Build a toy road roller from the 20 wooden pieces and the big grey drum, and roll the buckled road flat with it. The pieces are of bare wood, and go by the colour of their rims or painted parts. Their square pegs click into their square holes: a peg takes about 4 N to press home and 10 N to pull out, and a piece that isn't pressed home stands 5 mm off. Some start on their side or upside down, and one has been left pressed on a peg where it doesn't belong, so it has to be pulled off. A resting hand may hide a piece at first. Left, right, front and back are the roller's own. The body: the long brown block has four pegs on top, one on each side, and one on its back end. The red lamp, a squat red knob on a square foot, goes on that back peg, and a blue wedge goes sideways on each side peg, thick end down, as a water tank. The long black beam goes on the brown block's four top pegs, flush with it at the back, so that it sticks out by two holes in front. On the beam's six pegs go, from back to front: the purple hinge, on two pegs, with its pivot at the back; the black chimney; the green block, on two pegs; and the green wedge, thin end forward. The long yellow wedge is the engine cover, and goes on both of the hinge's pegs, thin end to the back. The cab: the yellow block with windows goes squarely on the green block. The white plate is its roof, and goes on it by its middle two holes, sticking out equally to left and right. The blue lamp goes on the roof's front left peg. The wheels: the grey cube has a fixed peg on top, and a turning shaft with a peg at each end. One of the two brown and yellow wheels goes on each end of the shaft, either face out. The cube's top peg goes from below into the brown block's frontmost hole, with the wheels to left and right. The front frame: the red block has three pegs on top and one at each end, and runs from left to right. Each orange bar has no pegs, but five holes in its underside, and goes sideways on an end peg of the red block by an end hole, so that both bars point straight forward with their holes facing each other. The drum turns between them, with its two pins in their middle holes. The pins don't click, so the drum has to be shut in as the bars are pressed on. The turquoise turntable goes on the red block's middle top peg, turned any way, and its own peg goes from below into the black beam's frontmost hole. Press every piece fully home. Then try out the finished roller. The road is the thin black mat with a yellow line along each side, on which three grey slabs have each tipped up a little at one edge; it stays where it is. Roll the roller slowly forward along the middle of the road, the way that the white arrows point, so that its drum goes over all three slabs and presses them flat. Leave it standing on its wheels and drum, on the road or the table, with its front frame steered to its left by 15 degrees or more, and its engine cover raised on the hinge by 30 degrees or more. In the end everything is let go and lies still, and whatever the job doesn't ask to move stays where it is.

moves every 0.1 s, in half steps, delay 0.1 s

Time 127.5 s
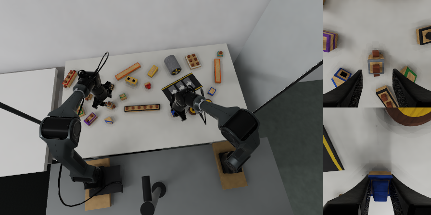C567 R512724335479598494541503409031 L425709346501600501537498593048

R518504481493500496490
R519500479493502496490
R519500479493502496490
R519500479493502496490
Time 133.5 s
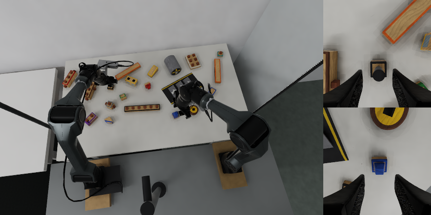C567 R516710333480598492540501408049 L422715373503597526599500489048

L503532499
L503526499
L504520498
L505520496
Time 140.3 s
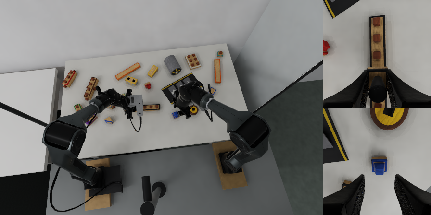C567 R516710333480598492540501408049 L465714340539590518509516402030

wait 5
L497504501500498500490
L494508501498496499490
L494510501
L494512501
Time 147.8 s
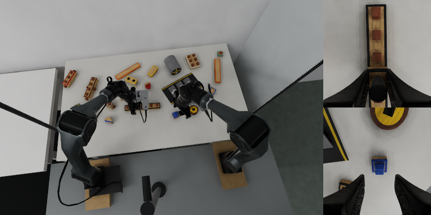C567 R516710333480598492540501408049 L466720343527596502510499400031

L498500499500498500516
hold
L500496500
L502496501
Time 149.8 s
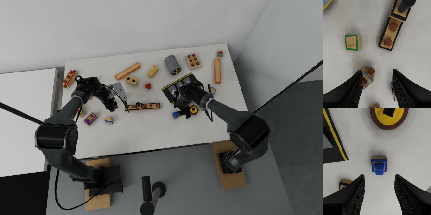C567 R516710333480598492540501408049 L433708341515599506548498412048

L423506471493476510500
L438506474493482510500
L433506470493478510500
L428506467492476512500
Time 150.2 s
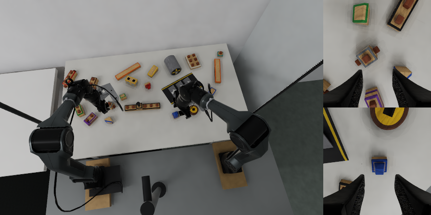C567 R516710333480598492540501408049 L423708337511599505559498419048

L442506471493482510500
L440506468493480510500
L443506467493482510500
L444508465493482510500
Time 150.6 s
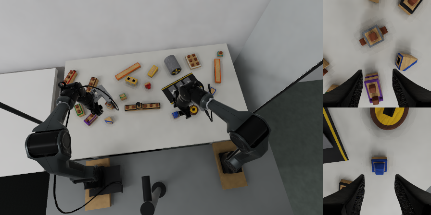C567 R516710333480598492540501408049 L415708333507600504568498427048

L459508475494488508500
L465508477494490508500
L468506479494492508500
L468506479494492508500
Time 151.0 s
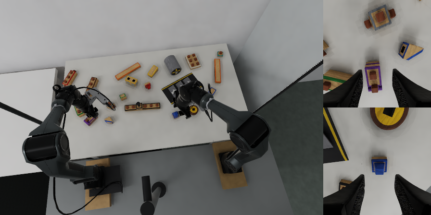C567 R516710333480598492540501408049 L409708329505600503574498433048

L470506480494494506500
L473508480494494506500
L474508481494496506500
L476508482494496506500
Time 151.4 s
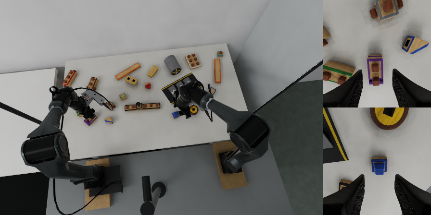C567 R516710333480598492540501408049 L406708327503600502578499438048

L476508482494496506500
L479506484494498506500
L484506487494500506500
L489506491495502504500
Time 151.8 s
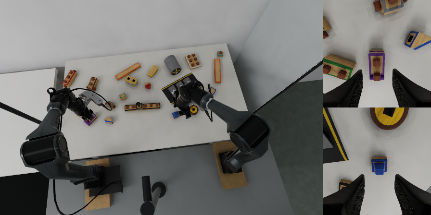C567 R516710333480598492540501408049 L404708326502600502580499440048

L491508492497502505500
L491508492497504505500
L491508492495504504500
L493506496
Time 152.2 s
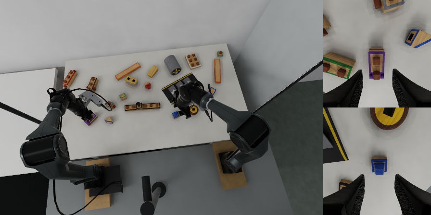C567 R516710333480598492540501408049 L403708325501600501580499440048

L495504497
L497504498
L498504499
hold
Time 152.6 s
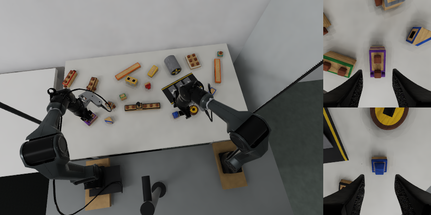C567 R516710333480598492540501408049 L403708325500600500580500440048

hold
hold
hold
hold
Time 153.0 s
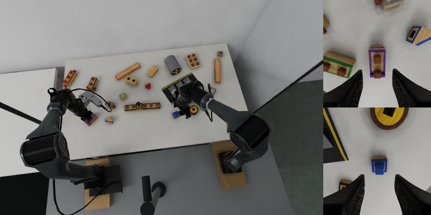C567 R516710333480598492540501408049 L403709324500600500579500439048

hold
L502522501
L502540501
L502544501500502500500
L503542499
L503534499
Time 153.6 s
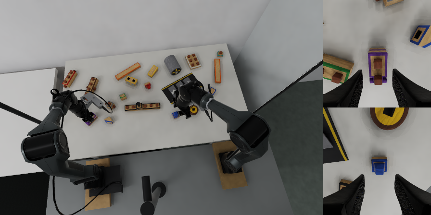C567 R516710333480598492540501408049 L402714325500600499579499439048

L503530499
L504526498
L504520498
L504518498
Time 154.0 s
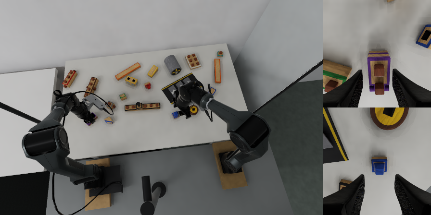C567 R516710333480598492540501408049 L402719325500600499579500439048

L506518499
L506518499
L506514499
L506510499
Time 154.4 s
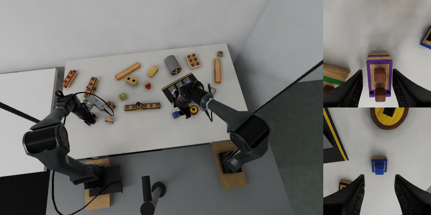C567 R516710333480598492540501408049 L402721325500600499579500439048

L507508497
L507504497
L507504497
L507502497
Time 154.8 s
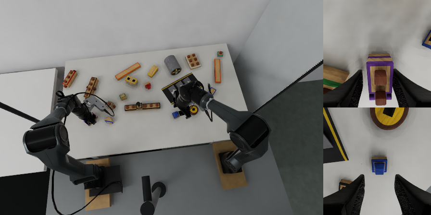C567 R516710333480598492540501408049 L402722325500600499579500439048

L507502497
L506502499501498498460
L504500501501500498460
L504498501500500500467
L502498501500500500470
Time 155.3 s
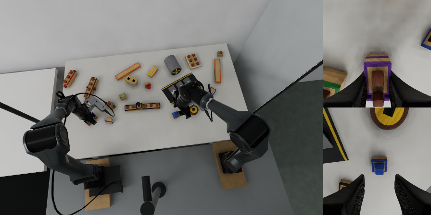C567 R516710333480598492540501408049 L402723324500600499579499439031

L502498501500500500470
L500498500500500500470
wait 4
L504464505502502501490
L510428507502506501490
L530422520504516501490
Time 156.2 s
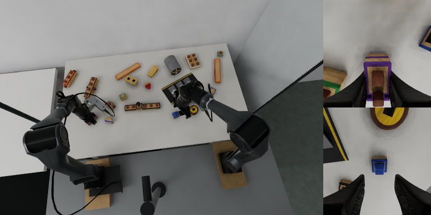C567 R516710333480598492540501408049 L403719325500600500578500438031

L548432532506528499490
L540458526504524501490
L548468529504528501490
L557472533507532500490
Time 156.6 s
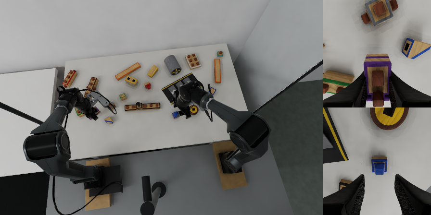C567 R516710333480598492540501408049 L410711329501600502571501429031

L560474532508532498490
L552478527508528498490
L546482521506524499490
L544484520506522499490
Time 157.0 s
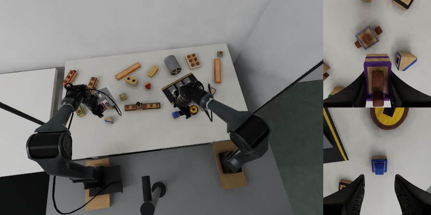C567 R516710333480598492540501408049 L419708334502600506557504418030

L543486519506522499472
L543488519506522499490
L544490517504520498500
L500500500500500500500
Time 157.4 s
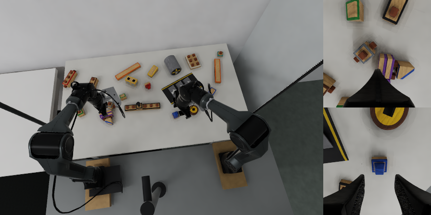C567 R516710333480598492540501408049 L425707336503600508548506412000

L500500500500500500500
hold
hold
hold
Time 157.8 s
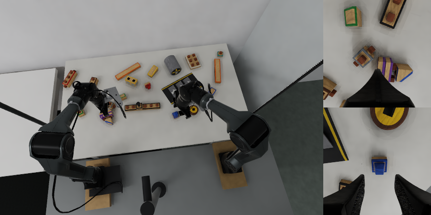C567 R516710333480598492540501408049 L427707336503600508546506412000

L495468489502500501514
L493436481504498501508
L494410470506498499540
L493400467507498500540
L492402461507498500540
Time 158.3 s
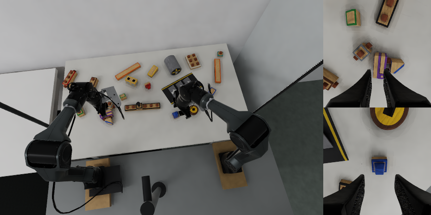C567 R516710333480598492540501408049 L427698332503600509546507411032

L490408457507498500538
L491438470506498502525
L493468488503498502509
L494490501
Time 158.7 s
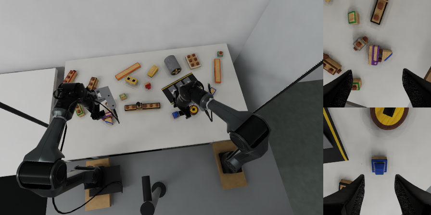C567 R516710333480598492540501408049 L427685326504599512546509412079

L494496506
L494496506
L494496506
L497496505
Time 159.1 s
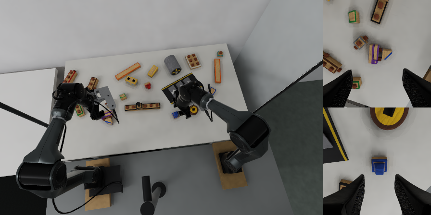C567 R516710333480598492540501408049 L426684326503599512546510412080

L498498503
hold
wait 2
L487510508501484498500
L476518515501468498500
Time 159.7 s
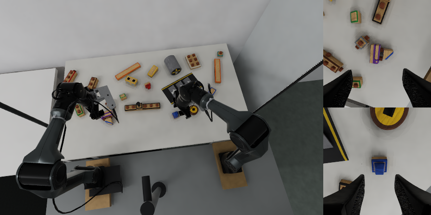C567 R516710333480598492540501408049 L426684326503599513547510413080

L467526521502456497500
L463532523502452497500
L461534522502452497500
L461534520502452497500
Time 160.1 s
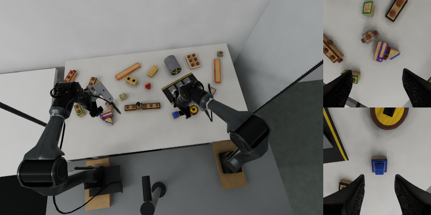C567 R516710333480598492540501408049 L420687329501599515569510428080

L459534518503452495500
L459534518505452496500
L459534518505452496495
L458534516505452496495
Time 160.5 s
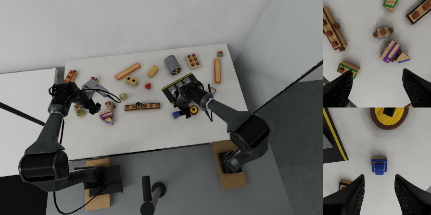C567 R516710333480598492540501408049 L414691332499599516584509447079

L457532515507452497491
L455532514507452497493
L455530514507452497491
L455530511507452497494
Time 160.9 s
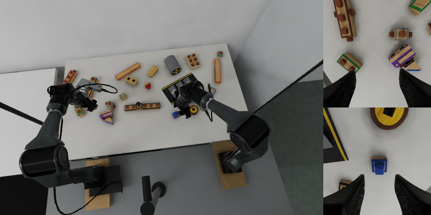C567 R516710333480598492540501408049 L407696334496599517596508473068

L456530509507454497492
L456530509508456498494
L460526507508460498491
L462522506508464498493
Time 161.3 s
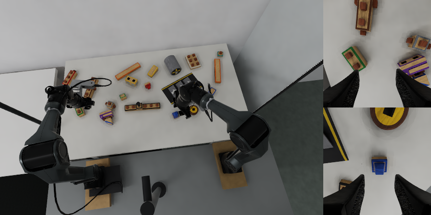C567 R516710333480598492540501408049 L401700335494598518600506499057

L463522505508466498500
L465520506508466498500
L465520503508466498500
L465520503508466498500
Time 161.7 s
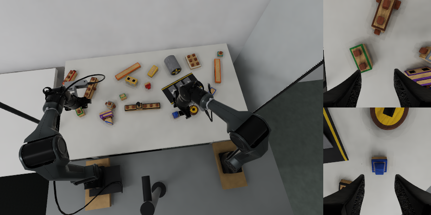C567 R516710333480598492540501408049 L395703335492598519598504520053

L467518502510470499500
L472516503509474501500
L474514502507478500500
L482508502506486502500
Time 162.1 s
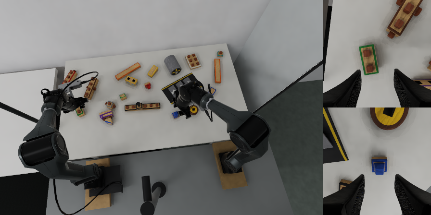C567 R516710333480598492540501408049 L391706335491598520593501537053

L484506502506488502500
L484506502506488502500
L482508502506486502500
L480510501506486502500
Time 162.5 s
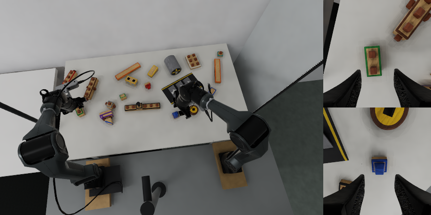C567 R516710333480598492540501408049 L389708335490597520589500545053

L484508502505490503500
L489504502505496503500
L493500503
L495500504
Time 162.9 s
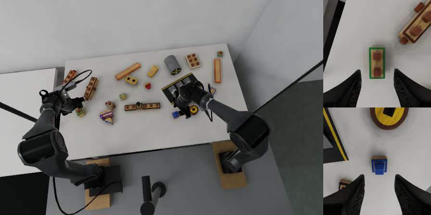C567 R516710333480598492540501408049 L387709334489597520586499551053

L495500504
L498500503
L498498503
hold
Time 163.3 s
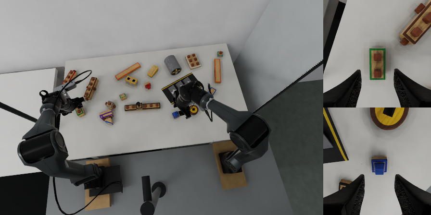C567 R516710333480598492540501408049 L387709335488597521586499551053

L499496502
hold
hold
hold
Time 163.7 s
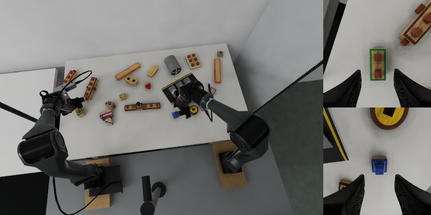C567 R516710333480598492540501408049 L386709335488597522586500550053

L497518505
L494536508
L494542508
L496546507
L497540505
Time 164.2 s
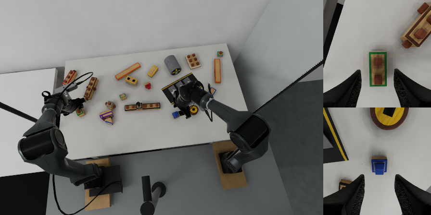C567 R516710333480598492540501408049 L386713336487597523587500550053

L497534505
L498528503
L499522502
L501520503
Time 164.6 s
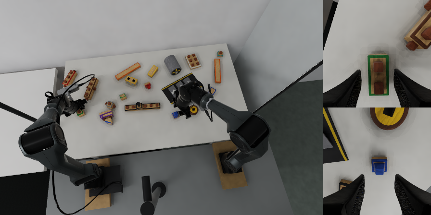C567 R516710333480598492540501408049 L385718337487597523587500549053

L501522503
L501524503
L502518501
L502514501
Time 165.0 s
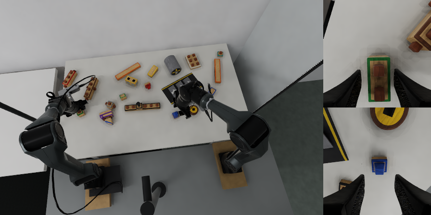C567 R516710333480598492540501408049 L385721337487597523587500549053

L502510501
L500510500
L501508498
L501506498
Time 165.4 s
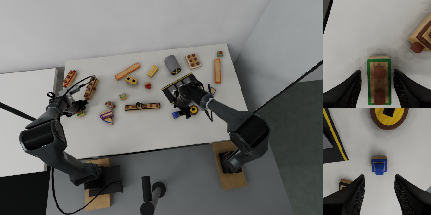C567 R516710333480598492540501408049 L385721337487597523587500550053

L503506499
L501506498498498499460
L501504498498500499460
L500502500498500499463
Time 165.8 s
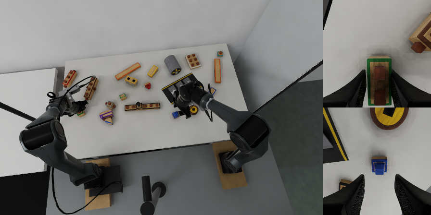C567 R516710333480598492540501408049 L385722337487597522587500550034

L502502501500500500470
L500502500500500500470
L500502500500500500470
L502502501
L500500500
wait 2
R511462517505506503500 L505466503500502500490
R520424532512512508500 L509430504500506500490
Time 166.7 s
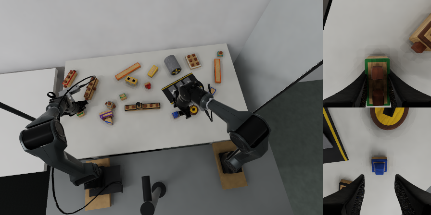C567 R516710333480598492540501408049 L385722337487597522587500550031

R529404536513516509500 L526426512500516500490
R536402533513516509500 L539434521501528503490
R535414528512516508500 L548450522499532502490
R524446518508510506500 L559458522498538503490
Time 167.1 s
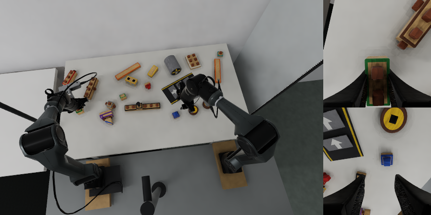C567 R519696338475597499533508406049 L388714338489597521591501542031

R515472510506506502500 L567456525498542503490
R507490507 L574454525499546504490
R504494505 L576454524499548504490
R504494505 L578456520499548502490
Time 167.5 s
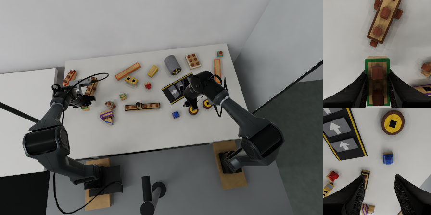C567 R521692339474597502530510405049 L398710342492597521598504519031

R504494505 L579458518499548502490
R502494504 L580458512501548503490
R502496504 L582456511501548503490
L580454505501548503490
